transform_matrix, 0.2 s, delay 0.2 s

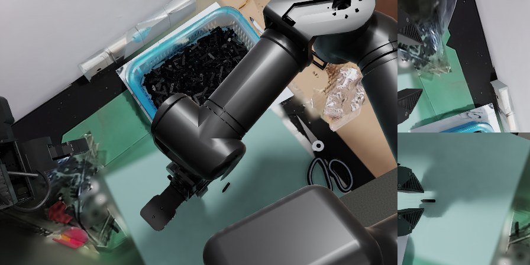R 231 36 37, -3 8 -100, 94 34 0, 25. L 388 231 140, 15 -18 -97, -17 -97 15, 70. Camera 155 51 1010, 17 -9 -98, -46 -89 0
right matrix: -0.342 0.939 -0.029 0.231 0.936 0.343 0.079 0.036 0.084 0.000 -0.996 0.037; gripper: 0.025
left matrix: 0.973 -0.174 0.154 0.388 -0.146 -0.973 -0.179 0.231 0.180 0.151 -0.972 0.140; gripper: 0.070

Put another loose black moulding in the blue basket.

right matrix: -0.333 0.942 -0.028 0.227 0.938 0.335 0.087 0.049 0.091 0.003 -0.996 0.022; gripper: 0.026
left matrix: 0.973 -0.172 0.153 0.388 -0.144 -0.973 -0.178 0.231 0.180 0.151 -0.972 0.140
